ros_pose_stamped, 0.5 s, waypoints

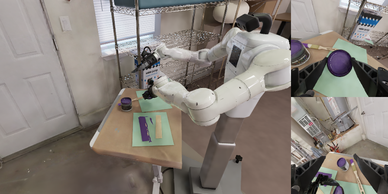R 588 -178 229, 67 66 -33, 47 -73 -49, 84. L 485 -128 87, 38 -67 -63, -76 -62 21, 71. Camera 386 803 666, 11 -83 -54, -99 -13 0
right_pose: {position: {x: 0.5883, y: -0.1780, z: 0.2289}, orientation: {x: -0.812, y: -0.092, z: -0.454, w: 0.355}}
right_gripper: {position: 0.0845}
left_pose: {position: {x: 0.4846, y: -0.1280, z: 0.0866}, orientation: {x: 0.835, y: -0.347, z: 0.338, w: 0.263}}
left_gripper: {position: 0.0707}

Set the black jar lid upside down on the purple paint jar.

right_pose: {position: {x: 0.5497, y: -0.1309, z: 0.2217}, orientation: {x: -0.776, y: 0.060, z: -0.313, w: 0.544}}
right_gripper: {position: 0.0850}
left_pose: {position: {x: 0.4853, y: -0.0714, z: 0.1475}, orientation: {x: 0.700, y: -0.262, z: 0.471, w: 0.469}}
left_gripper: {position: 0.0554}
